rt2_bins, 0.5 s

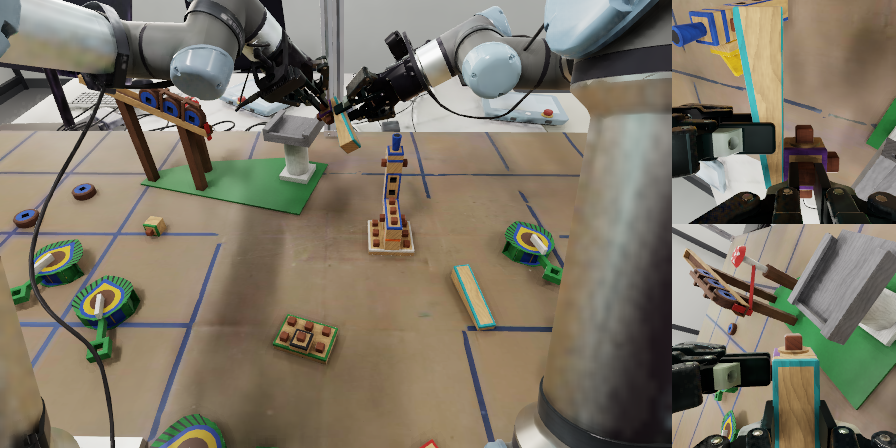R 660 -34 240, 4 85 -53, 38 -50 -78, 31. L 674 14 256, 39 -49 -78, 4 85 -52, 13. Camera -67 -31 587, 74 2 -67, 2 -100 -1

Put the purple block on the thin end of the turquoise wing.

0 128 128 128 128 128 128 254 129 130 127 128 128 128 254
